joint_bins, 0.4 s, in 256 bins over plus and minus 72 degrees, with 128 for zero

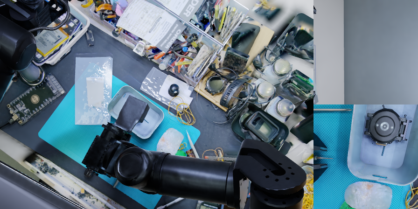R joints -58 -18 118 -108 -140 -13 -80, 197 -21 20, 0 -19 -98, 3 -98 19, 21. L joints 0 10 0 -117 10 43 -6, 558 228 230, 94 -15 -30, -15 -99 2, 107. Camera 214 -90 1010, 14 8 -99, 49 -87 0

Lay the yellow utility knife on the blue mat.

125 126 126 120 127 126 124 51 128 128 128 128 128 128 128 255
